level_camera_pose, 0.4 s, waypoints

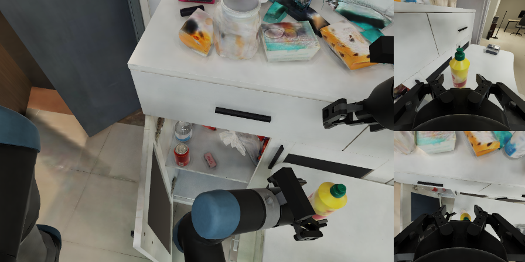R 282 377 263, 4 93 37, 100 0 -8, 74. L 261 566 179, 83 50 23, 27 0 -96, 85. Camera 1044, 0 84 55, 100 0 0
R571594316504593537600500492074 L565641295583550523527500404085

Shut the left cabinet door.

R571594316504593537600500491074 L535642316570567525522513403085
